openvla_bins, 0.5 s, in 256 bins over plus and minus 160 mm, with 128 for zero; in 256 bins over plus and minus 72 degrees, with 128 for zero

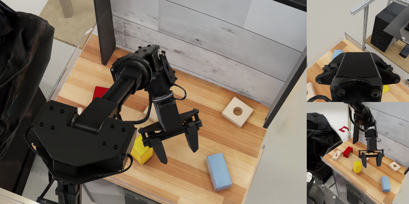R 39 77 828, 28 90 35, -94 33 -10, 46. Camera 908, 0 -37 -93

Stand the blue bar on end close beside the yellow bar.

181 142 159 131 128 136 209
